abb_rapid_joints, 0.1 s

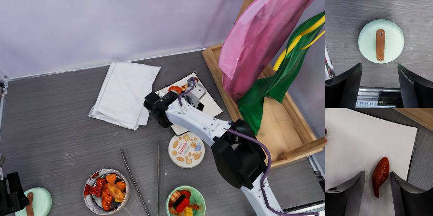R joints 30 141 112 -69 58 89, 447 -195 28, 36 -77 -53, -86 -50 14, 43. L joints 25 83 61 -52 7 22, 250 418 102, 29 1 -96, 5 -100 1, 57. Camera 147 2 769, 42 -10 -90, -22 -98 0
T_ROB_R: MoveAbsJ [29.6,141.3,112.5,-68.7,57.7,89.4], vmax, fine, tool0;
T_ROB_R: g_MoveTo 43.4;
T_ROB_L: MoveAbsJ [25.4,83.4,61.1,-52.1,6.7,21.6], vmax, fine, tool0;
T_ROB_L: g_MoveTo 57.4;

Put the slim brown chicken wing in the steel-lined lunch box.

T_ROB_R: MoveAbsJ [29.4,140.5,111.0,-68.2,57.6,89.0], vmax, fine, tool0;
T_ROB_R: g_MoveTo 37.6;
T_ROB_L: g_MoveTo 57.6;
